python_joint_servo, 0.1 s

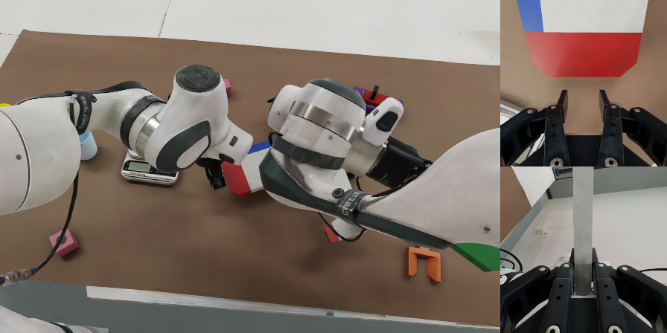R joints 25 -2 21 -118 -34 43 65, 262 -326 331, -35 -92 -17, -15 -12 98, 17. L joints -19 -6 -21 -136 -3 132 30, 390 117 85, -1 0 -100, -91 -42 1, 41. Camera -4 8 856, 49 3 -87, 9 -100 2
right.servo_j([0.435, -0.038, 0.364, -2.066, -0.585, 0.745, 1.141])
right.gripper.move(0.017)
left.servo_j([-0.338, -0.110, -0.373, -2.380, -0.049, 2.306, 0.516])
left.gripper.move(0.041)

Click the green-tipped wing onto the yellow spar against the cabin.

right.servo_j([0.293, 0.142, 0.210, -1.775, -0.376, 0.584, 1.309])
right.gripper.move(0.000)
left.servo_j([-0.340, -0.108, -0.372, -2.375, -0.038, 2.301, 0.511])
left.gripper.move(0.040)
